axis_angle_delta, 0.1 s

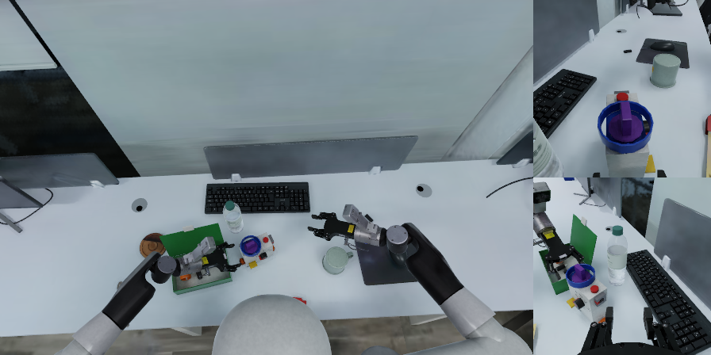R 447 -158 253, 38 87 -31, 92 -40 3, 37. L 394 123 113, 29 -80 -53, -94 -34 0, 69. Camera 55 -5 1252, 50 0 -87, -4 -100 -2

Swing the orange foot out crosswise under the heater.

right position: 1.2 -2.7 -0.5; rotation: -0.47 0.27 0.84 8.2; gripper: 3.6
left position: -0.1 -0.1 -0.1; gripper: 6.9
